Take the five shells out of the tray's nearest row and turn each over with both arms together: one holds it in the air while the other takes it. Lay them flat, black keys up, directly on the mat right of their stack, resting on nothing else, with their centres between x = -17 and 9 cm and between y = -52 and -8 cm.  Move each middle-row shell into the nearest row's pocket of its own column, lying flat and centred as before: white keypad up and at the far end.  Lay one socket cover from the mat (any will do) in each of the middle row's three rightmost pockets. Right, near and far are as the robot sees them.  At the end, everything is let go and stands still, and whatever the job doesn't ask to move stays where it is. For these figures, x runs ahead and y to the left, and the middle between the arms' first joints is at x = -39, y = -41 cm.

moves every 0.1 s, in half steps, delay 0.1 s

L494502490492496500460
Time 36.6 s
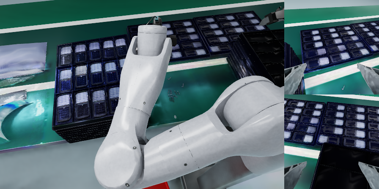C557 R631622419481582554595501531082e707597346 L516627398513560579599496487083e490604273

L488504483485494501460
L484498480477490503460e478444513
L483500477468486503460e468408523
L477502476466486506472
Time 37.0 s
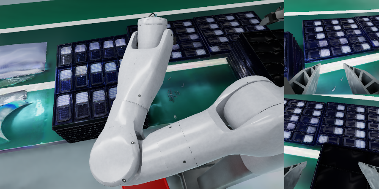C557 R631622419481582554595501531082e707597346 L514628394509571570600493494029e488598275

L477504476466486504489
L475502475468486507500
L475502477468486507500
L477502476466484504500
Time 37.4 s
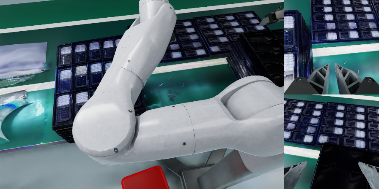C557 R631622419481582554595501531082e707597346 L511629388502586551600494506009e484578282

L473504475464484506500
L470504470470488505500
L465506465474490504500
L464506454487494503500
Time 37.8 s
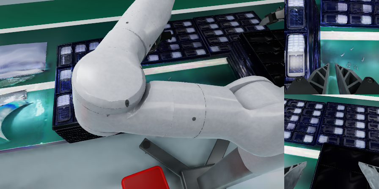C557 R631622419481582554595501531082e707597346 L506630382497596529599498517009e486561288

L457504448
L469508447
L469504451
L456502442
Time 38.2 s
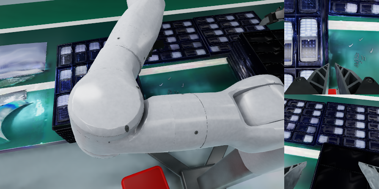C557 R631622419481582554595501531082e707597346 L499633371496597525598499518009e486563279

L455504440
L459506441
L460508443e533454457
L475506465e526454479
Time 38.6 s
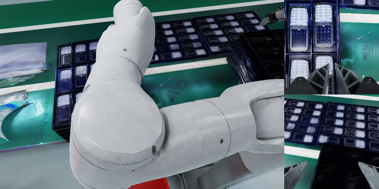C557 R631622419481582554595501531082e707597346 L491634360496596526598499518009e491555268

L479508468
L481512467
L485506478e520466495
L488504483e522458503
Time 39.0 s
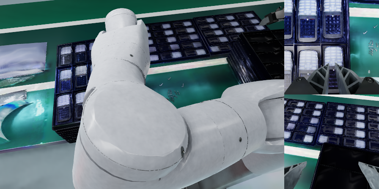C557 R631622419481582554595501531082e707597346 L487636354496596527598499519009e496548264

L483510475
L490508481
L493506488e516468510
L492506490e521460515
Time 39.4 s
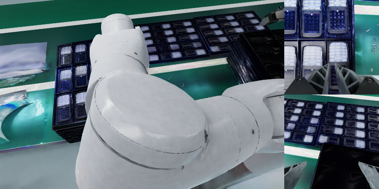C557 R631622419481582554595501531082e707597346 L485637351495596526598500518009e499544264

L489506485
L495506488
L494508490e511476513
L496508493e514472518
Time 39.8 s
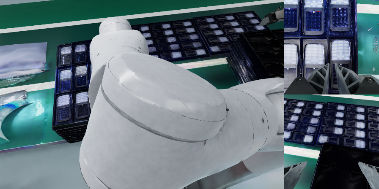C557 R631622419481582554595501531082e707597346 L483638350496596527598499519009e501539266

L494510490
L496510493
L497508495
L499504498e505488512
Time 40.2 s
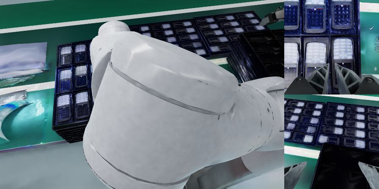C557 R631622419481582554595501531082e707597346 L482640348495596526598500519009e502536268

Le505488512
hold
hold
hold
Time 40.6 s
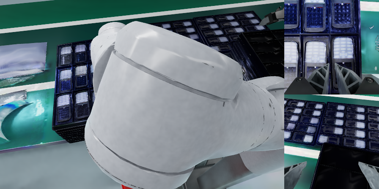C557 R631622419481582554595501531082e707597346 L483640348495597525598500518009e504533270

Le512478519
Le524460539
L497502495e531454549
L499502496e534454554
Le538454563
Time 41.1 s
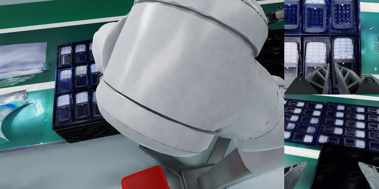C557 R631622419481582554595501531082e707597346 L482640348495596526598500519009e507529275

Le543454570
Le545456577
Le548460582
Le550466584
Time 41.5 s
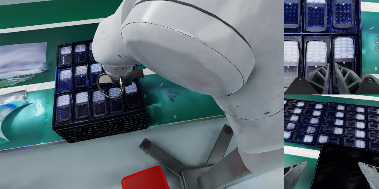C557 R631622419481582554595501531082e707597346 L482640348495596526598500519009e513522285

Le551472586
Le553476589
hold
hold
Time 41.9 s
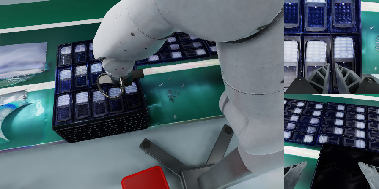C557 R631622419481582554595501531082e707597346 L482640347495597525598500519009e520518295

L504498509
L502498507
hold
hold
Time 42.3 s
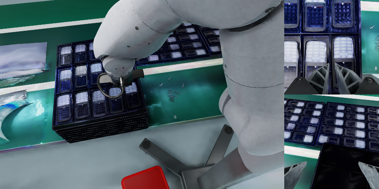C557 R631622419481582554595501531082e707597346 L483640348495597525598500519009e522517299

hold
hold
hold
hold
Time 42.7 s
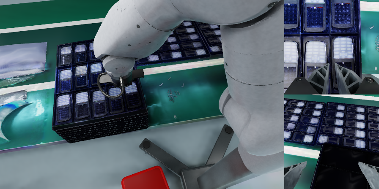C557 R631622419481582554595501531082e707597346 L483640348495597525598500519009e522517300

hold
R494502499500500502500e500500502
R481510493495496505500e497502503
R461518484491492510500e494504507
R438524477486490517500e489506510
R421530469482488522500e486506515
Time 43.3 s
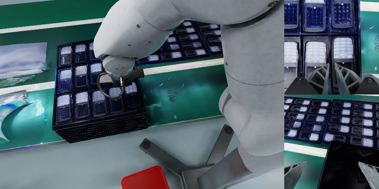C557 R626625417475583549594508534082e706598347 L483640348495597526598500519009e522517300

R407532459479486526500e484508517
R397530450476484529500e481508520
R386526444474482533500e478508522
R383522439471484534500e476508523
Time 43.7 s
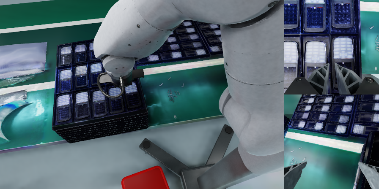C557 R602632406449581529583537541082e702599351 L483640348495597526598500519009e522517300

R381514432471484536500e474508524
R381506430470484538500e472508524
R385500429468484538500e469508525
R391492432470486538500e467506525
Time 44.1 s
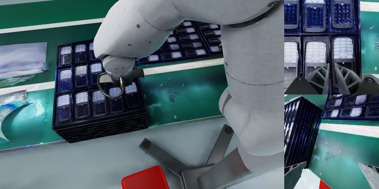C557 R580633393428569508566564538082e697601356 L483640348495597526598500519009e522517300

R398486436470490538500e467504525
R408486439471492536500e467502525
R417484445474492533500e465502525
R425482453476494531500e466502523
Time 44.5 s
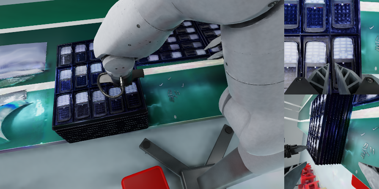C557 R558629379410542488539589523082e690602361 L483640348495597526598500519009e522517300

R435482462478496532500e466500521
R445484464481498528500e469498519
R454488470484498525500e469498517
R461488476486498523500e469498517
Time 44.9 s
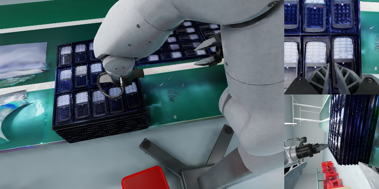C557 R547625372404521482520597511082e684602364 L483640348495597526598500519009e522517300

R469492484487500520500e474496514
R477494486490502516500e476496513
R482496489493502513500e481496510
R486496490495500511500e484498508
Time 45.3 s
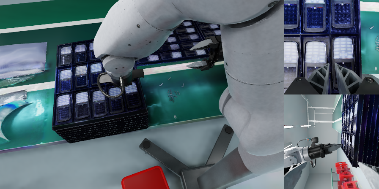C557 R541622369402504482504600502082e679601367 L483640348495597526598500519009e522517300

R491498494496500507500e486498505
R495500497e493498504
Re496498501
hold
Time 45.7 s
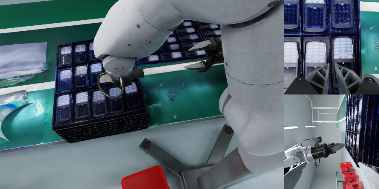C557 R539622368402501482501600500082e677601368 L483640348495597526598500519009e522517300

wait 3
L501510502
L503520503
L505532505500498498500
L507536506
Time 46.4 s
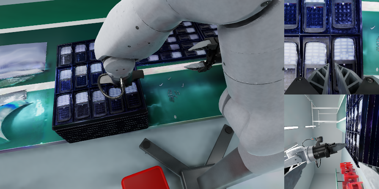C557 R539622368402501482501600500082e677601368 L482643349495596526598500519009e521518301

L505534503
L505528503
L504524501
L502520500
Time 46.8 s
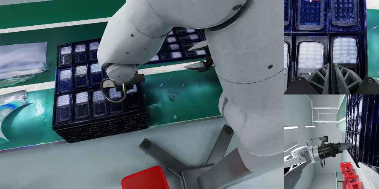C557 R539622368402501482501600500082e677601368 L483649349495596526598500519009e517521303

L500514500
L502508500
L502504500500498500491
L502502500498498500491
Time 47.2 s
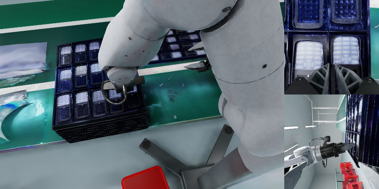C557 R539622368402501482501600500082e677601368 L483651350495596526598500520001e516522304

L502504499
L502504499
L502498499
L502494499
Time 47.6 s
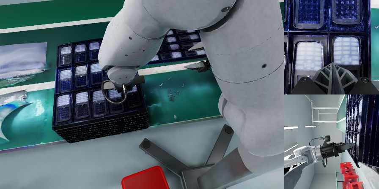C557 R539622368402501482501600500082e677601368 L483651350495597525598500520001e516521304

L502482499
L502474500
L500476500
L502482499
